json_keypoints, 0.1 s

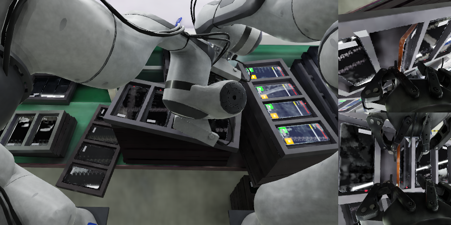R 433 -80 394, -25 40 -88, 20 91 35, 67. L 380 -60 386, 57 22 -79, 22 89 40, 56. Camera -123 -5 991, 62 1 -79, 2 -100 0
{"right": {"points": [463.0, -127.3, 500.2, 424.0, -119.3, 379.0, 441.1, -40.0, 409.8]}, "left": {"points": [310.9, -85.6, 481.1, 388.2, -25.6, 401.8, 371.4, -93.5, 370.9]}}

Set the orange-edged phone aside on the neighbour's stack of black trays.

{"right": {"points": [459.5, -141.3, 506.0, 419.2, -133.5, 385.3, 437.2, -54.5, 415.2]}, "left": {"points": [311.8, -85.2, 488.3, 388.7, -23.8, 409.8, 371.6, -90.4, 377.7]}}
